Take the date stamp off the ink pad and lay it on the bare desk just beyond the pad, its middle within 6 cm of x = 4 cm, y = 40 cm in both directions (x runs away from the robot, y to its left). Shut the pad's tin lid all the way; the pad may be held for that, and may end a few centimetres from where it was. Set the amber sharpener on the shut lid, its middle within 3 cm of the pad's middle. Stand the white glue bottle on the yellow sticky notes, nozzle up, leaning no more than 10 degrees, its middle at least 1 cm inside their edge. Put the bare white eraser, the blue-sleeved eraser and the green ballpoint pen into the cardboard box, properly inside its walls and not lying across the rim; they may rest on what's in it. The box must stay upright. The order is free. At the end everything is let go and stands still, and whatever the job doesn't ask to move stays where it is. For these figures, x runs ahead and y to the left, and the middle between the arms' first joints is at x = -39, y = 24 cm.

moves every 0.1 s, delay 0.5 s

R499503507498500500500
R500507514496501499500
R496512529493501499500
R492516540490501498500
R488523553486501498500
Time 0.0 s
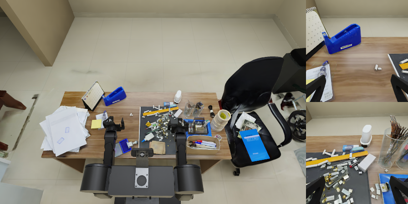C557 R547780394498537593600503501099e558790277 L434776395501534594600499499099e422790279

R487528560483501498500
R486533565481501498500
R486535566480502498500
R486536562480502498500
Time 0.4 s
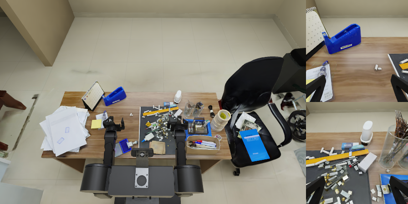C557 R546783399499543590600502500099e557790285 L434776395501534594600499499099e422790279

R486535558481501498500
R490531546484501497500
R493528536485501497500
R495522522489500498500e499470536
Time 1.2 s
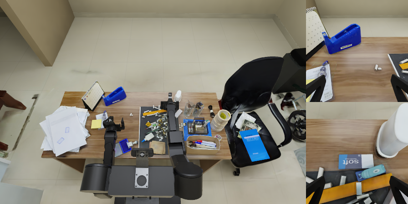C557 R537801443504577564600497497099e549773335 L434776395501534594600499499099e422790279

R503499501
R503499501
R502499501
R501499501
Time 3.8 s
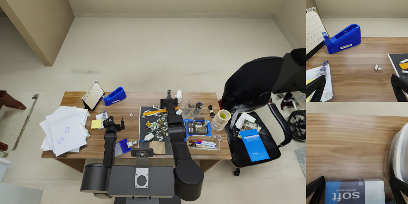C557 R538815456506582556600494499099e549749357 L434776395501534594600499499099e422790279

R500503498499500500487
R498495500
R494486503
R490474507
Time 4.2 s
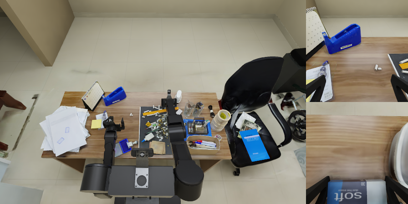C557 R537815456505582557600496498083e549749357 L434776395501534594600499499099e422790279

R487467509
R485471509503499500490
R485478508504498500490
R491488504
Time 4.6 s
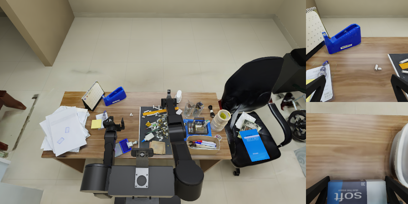C557 R537814456505583555600495498083e548749357 L434776395501534594600499499099e422790279

R496493503
R497497501
R497498501
R497498501
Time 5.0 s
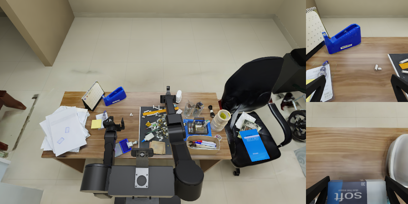C557 R534805458504583555600496498083e548750356 L434776395501534594600499499099e422790279

R497499500
R497499500
R497500500
R498501499
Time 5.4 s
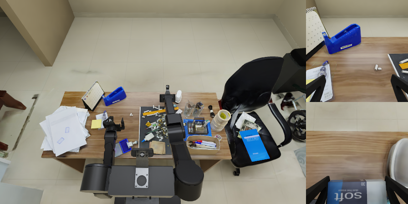C557 R533803458504583556600496499083e547750356 L434776395501534594600499499099e422790279

hold
hold
hold
hold
hold
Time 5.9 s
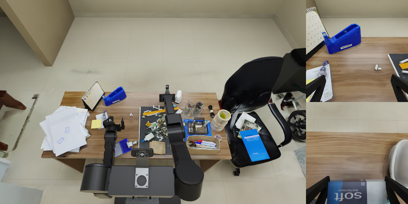C557 R533802459504582557600496499083e547750356 L434776395501534594600499499099e422790279

R502497493499500500490
R504494486
R509488474499501500490
R513483464498501500490
R522472456501502500490
R525466449501502500490
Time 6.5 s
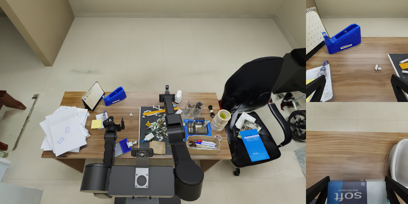C557 R532802458504583556600496499083e547752355 L434776395501534594600499499099e422790279

R523463444501501500490
R522463442500501501490
R525464442500502501490
R529467441499502501490e621455490
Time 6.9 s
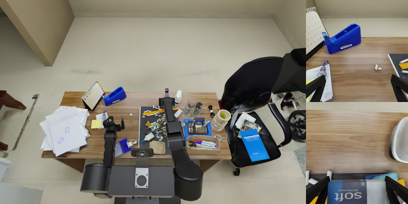C557 R532801444503587548600497500083e549764344 L434776395501534594600499499099e422790279

R538473443498501501490e652419501
R557479435494498490490e644407495
R566481432493499493490e607424473
R562484441495497495490
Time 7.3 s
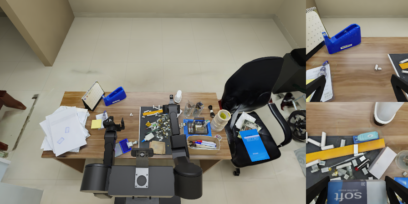C557 R538793423503590543600497499083e555776330 L434776395501534594600499499099e422790279

R550488454496499501490
R552496453495500501490
R563493455495502500490e546446446
R565490457496503499490e543433447
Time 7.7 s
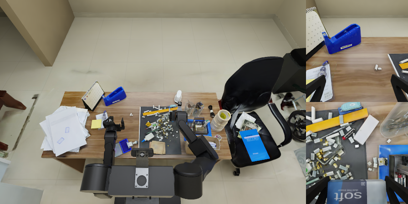C557 R549785401500593537600503493083e593760325 L434776395501534594600499499099e422790279

R561489461496502497490
R550493464496502499490
R539499474497501499490
R531505479497501498490
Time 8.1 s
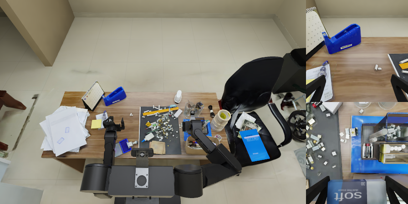C557 R570783379500596529600501497083e616745306 L434776395501534594600499499099e422790279

R522516490
R518526493498502499490
R514533498499503499490
R510539499499503500490
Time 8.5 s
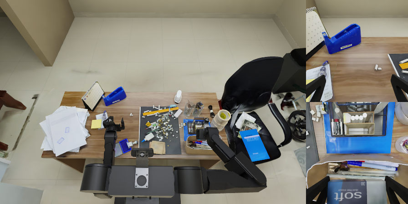C557 R591782363499597523600502494083e629722287 L434776395501534594600499499099e422790279

R505542498498502501490
R509540498498503499490
R510529500499503499490
R508520501
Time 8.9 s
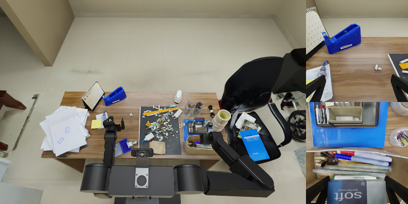C557 R598786357500598522600501496083e631714282 L434776395501534594600499499099e422790279

R509508503
R508504502
R507501503
R507501503
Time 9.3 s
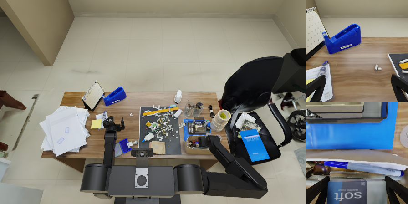C557 R598802356500598521600501495083e629724282 L434776395501534594600499499099e422790279

R507501503
R507500503
R505500502
R503500502
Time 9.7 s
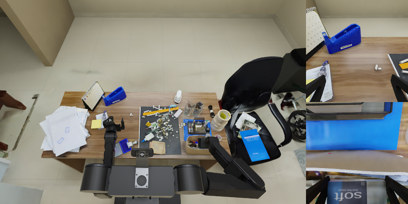C557 R598805356500598521600501495083e628727283 L434776395501534594600499499099e422790279

R502500502
R502499502
R502499502
R502499502
R501499502
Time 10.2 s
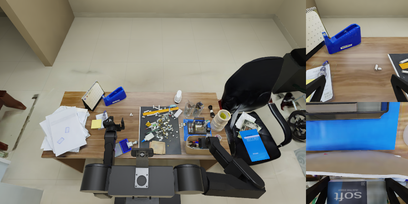C557 R600806356501598520600501494083e628727283 L434776395501534594600499499099e422790279

R500499502
R500498502
R500498501
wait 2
R500499501500500500514
R500499501500500500510
R500499500500500500508
R500501498
R499502497
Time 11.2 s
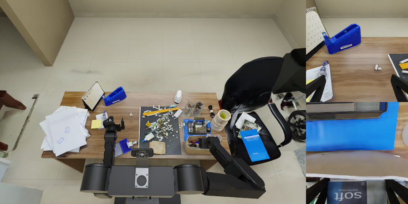C557 R600806356501598520600500493083e628727283 L434776395501534594600499499099e422790279

R499502497
R499494498
R499486498
R498470500
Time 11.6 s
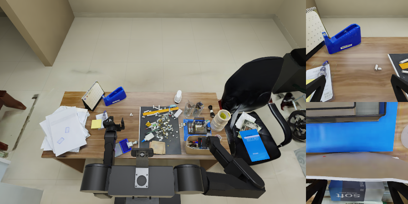C557 R600806357501598521600500493092e628727283 L434776395501534594600499499099e422790279

R497455501
R496452502
R492455501
R485466504502499501500
R481473510505499500500
R470482520508500500500
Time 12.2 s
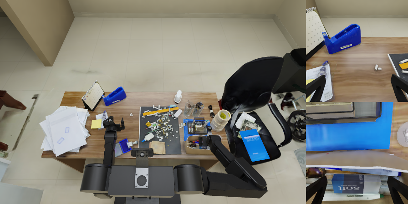C557 R601799357501598520600501492092e629723283 L434776395501534594600499499099e422790279

R460491525509501500500
R442502531510501502500
R437503535512501501500
R432501539513501502500
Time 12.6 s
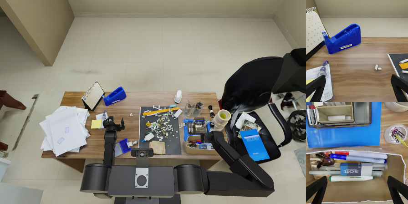C557 R600786357502598519600500491092e631714282 L434776395501534594600499499099e422790279

R433501539513502501500
R434502540513503501500
R438506541511504500500e456524562
R449513540509507498495e455517558
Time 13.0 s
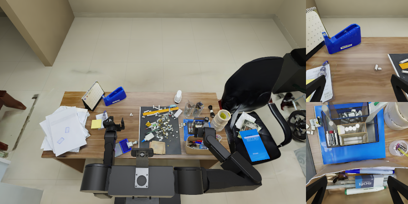C557 R591782367509595531599495485092e627728290 L434776395501534594600499499099e422790279

R460513542509509495495
R470524540505513497486
R477532540503516496490
R490536539502520495481
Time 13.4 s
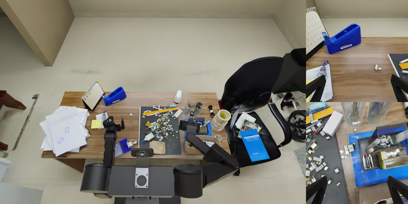C557 R568781383512586549598499478092e613747310 L434776395501534594600499499099e422790279

R495538538501521495487
R500534531500519496485e443526508
R503529525499518498493e447523503
R504524513498513499493
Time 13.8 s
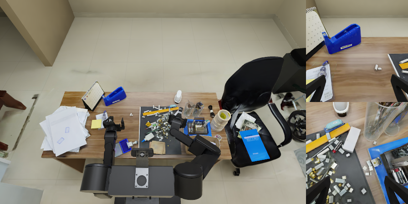C557 R550786398521579557594500466083e595754330 L434776395501534594600499499099e422790279

R502527501495508500500
R501515498497503500500
R502509496498502501500
R499506496e496506495
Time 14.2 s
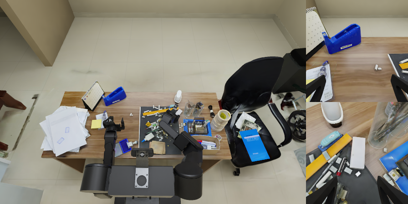C557 R547798416542573554581497441058e571764338 L434776395501534594600499499099e422790279

R498506496
R497507495
R496508495
R498506496
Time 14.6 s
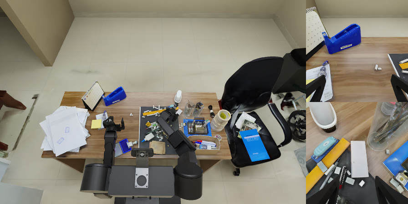C557 R548802419548573549575495434054e562766339 L434776395501534594600499499099e422790279

R499504498
R500502499
hold
hold
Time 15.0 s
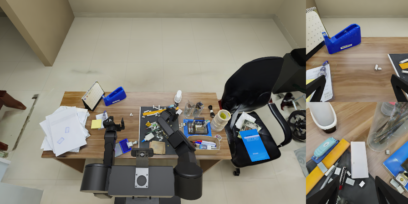C557 R548803419548573549575496433054e562767339 L434776395501534594600499499099e422790279

hold
hold
hold
R504504503500499500500
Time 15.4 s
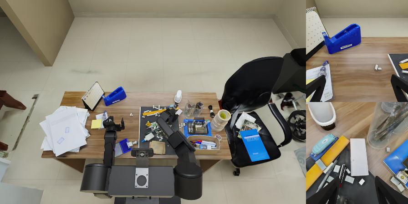C557 R548804418548574548574495433054e562768338 L434776395501534594600499499099e422790279

R508508505500497500500
R514516506499497500494
R519521508499498500494
R520520508
R516517506
R507513505
R504510505
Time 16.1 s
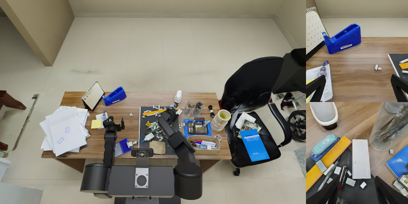C557 R548806420545574550577496437053e562769337 L434776395501534594600499499099e422790279

R503504504
R502500502
R502499502500500500473
R501499502500500500473
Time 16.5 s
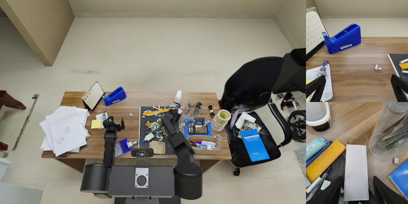C557 R554813423545574550578495437048e562770335 L434776395501534594600499499099e422790279

R501498502500500500484
R502498502500500500486
R501498502500500500486
R502499501500500500486
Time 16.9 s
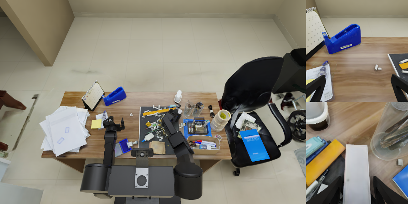C557 R555815424545574550578495437042e561770335 L434776395501534594600499499099e422790279

R500495499
R499489498
R492479496
R490469496502498498490e506498500
R487464498505498498490
R484468497505498500490
